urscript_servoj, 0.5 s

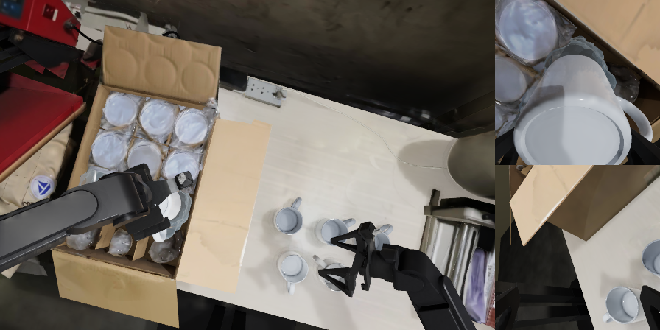R joints -42 65 55 -107 -115 26 60, 321 -183 342, -12 86 -50, 69 -28 -66, 98. L joints -34 -144 28 116 121 -7 -58, 346 216 445, -1 0 -100, -80 -60 1, 81. Camera 375 20 1127, 13 4 -99, 24 -97 0
servoj([-0.7339, 1.1396, 0.9581, -1.8717, -1.9992, 0.4458, 1.0503]) # right
rq_move(4) # right
servoj([-0.5938, -2.5200, 0.4901, 2.0288, 2.1189, -0.1180, -1.0068]) # left
rq_move(49) # left

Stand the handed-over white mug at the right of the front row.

servoj([-0.7438, 1.1163, 0.9533, -1.8699, -2.0307, 0.4518, 1.0467]) # right
rq_move(0) # right
servoj([-0.5703, -2.4469, 0.5082, 2.0656, 2.0929, -0.1379, -0.9216]) # left
rq_move(82) # left
